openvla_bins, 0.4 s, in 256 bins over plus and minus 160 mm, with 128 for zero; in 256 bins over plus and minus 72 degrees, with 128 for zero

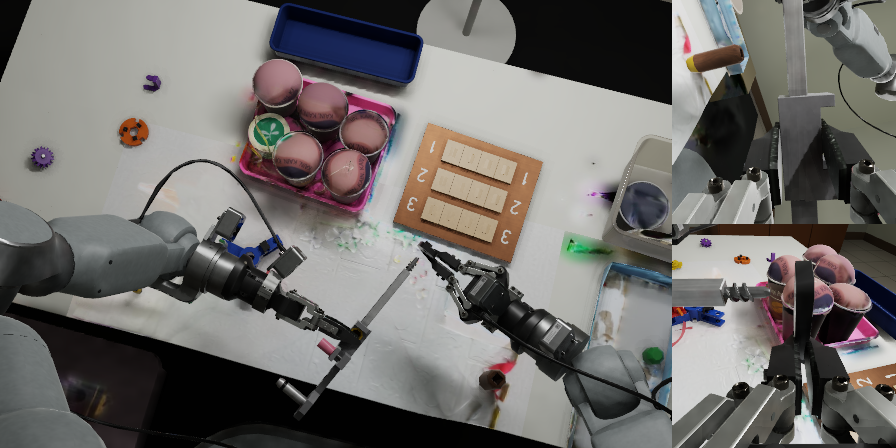R 132 40 1181, -70 -56 45, 64 -77 3, 7. L 23 159 1144, 89 46 -5, -2 -6 -100, 24. Camera 1317, 0 -22 -97

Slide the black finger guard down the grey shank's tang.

124 132 128 128 128 128 0 128 128 128 128 128 128 0
